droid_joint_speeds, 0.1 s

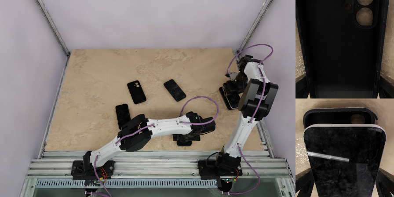R joints -19 125 101 -66 1 -28, 397 -438 40, -2 -1 -100, 17 -98 1, 71. L joints -75 139 117 -67 -10 -74, 156 -146 14, 17 1 -98, 0 -100 -1, 76. Camera -157 28 950, 50 1 -87, 0 -100 -1

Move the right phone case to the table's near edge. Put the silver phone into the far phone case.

[0.03, 0.08, 0.05, 0.01, 0.05, 0.01, 0.66, 0.00, -0.05, -0.09, 0.11, 0.02, 0.00, 0.00]
